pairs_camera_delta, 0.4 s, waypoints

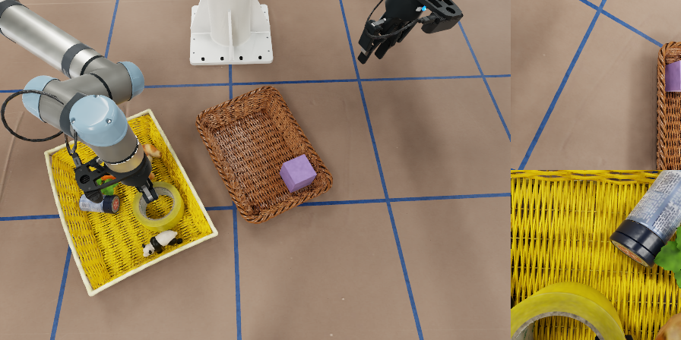R -260 50 803, -2 42 91, -55 -76 34, 24. L 267 -262 755, -23 51 83, -84 33 -44, 56. Camera 803, 3 -43 -90

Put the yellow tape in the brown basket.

R: position x=+3 y=-23 z=-40 rotation rx=+0.0 ry=-1.0 rz=-1.2 grip=-24 | L: position x=+0 y=+0 z=+0 grip=-1
